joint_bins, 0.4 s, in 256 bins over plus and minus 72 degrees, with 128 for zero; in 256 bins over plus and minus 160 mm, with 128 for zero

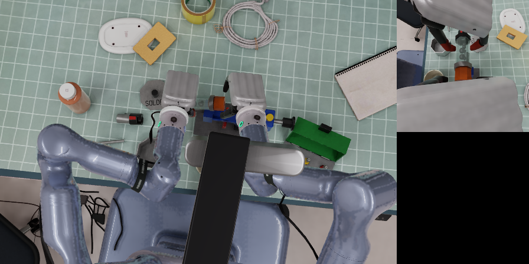R joints 98 -59 18 -111 45 55 -49, 432 -20 242, -8 52 -85, 100 2 -8, 50, tips -13 59 149, -28 123 146, -27 76 81, -46 82 80, -63 89 75. L joints -77 -85 -42 -113 -24 88 76, 428 56 210, -1 -38 -93, 100 3 -2, 31, tips 13 69 143, 28 116 141, 26 80 79, 43 82 74, 61 89 69. Camera 141 7 1386, 18 2 -98, 13 -99 0

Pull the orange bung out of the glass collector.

128 120 127 131 123 131 131 116 128 128 128 128 128 128 128 128 128 128 128 128 128 128 128 128 128 128 128 128 128 128 0 128 128 128 128 128 128 128 128 128 128 128 128 128 128 128
